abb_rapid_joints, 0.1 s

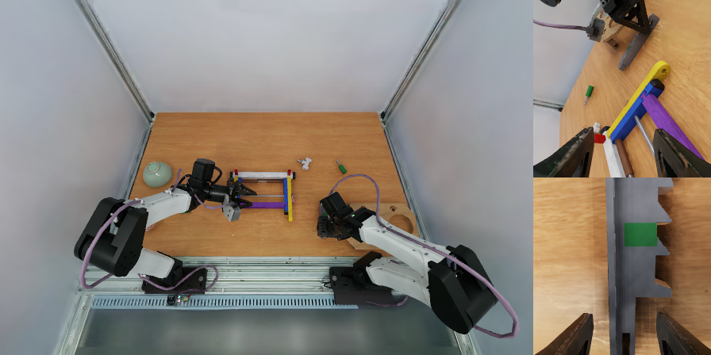R joints 32 62 23 -35 2 35, 168 -207 23, 25 12 -96, -5 -99 -14, 43. L joints -21 86 36 4 60 103, 238 56 132, 0 -93 -36, -49 31 -81, 42. Camera -107 4 858, 51 0 -86, 0 -100 0
T_ROB_R: MoveAbsJ [32.3,62.4,23.5,-34.6,2.2,35.3], vmax, fine, tool0;
T_ROB_R: g_MoveTo 42.6;
T_ROB_L: MoveAbsJ [-21.0,85.7,35.6,3.5,60.3,103.1], vmax, fine, tool0;
T_ROB_L: g_MoveTo 41.9;

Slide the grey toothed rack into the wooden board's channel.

T_ROB_R: MoveAbsJ [32.1,64.1,23.0,-31.4,2.0,35.1], vmax, fine, tool0;
T_ROB_R: g_MoveTo 41.5;
T_ROB_L: MoveAbsJ [-21.0,85.7,35.6,3.5,60.2,103.1], vmax, fine, tool0;
T_ROB_L: g_MoveTo 42.0;
